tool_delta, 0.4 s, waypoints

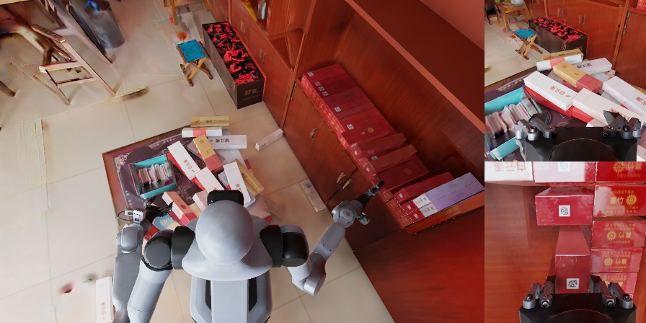R 754 1235 555, 79 1 62, -1 100 -1, 46. L -357 1230 458, 22 58 78, 97 -2 -26, 90. Camera 1360, 2 88 48, 100 -2 0

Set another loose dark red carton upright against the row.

R510481513487501452485
